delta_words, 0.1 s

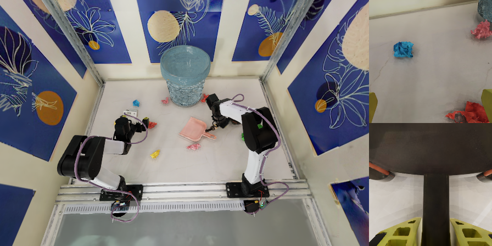R 217 823 487, 31 92 23, 63 -2 -77, 21. L -280 770 493, 8 40 91, 99 6 -12, 97. Camera 846, -1 86 51, 100 1 0

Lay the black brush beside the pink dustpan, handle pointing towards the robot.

R left 2 up 46 near 13 tipaway 3 tipright 2 close 21 L right 0
